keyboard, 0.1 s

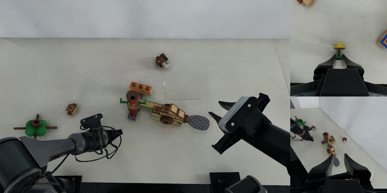R 184 483 181, -40 63 66, 69 -27 67, 29. L -172 827 191, -9 97 24, 94 0 34, 15. Camera 849, 0 91 42, 100 0 0

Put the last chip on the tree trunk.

L> r5 x15
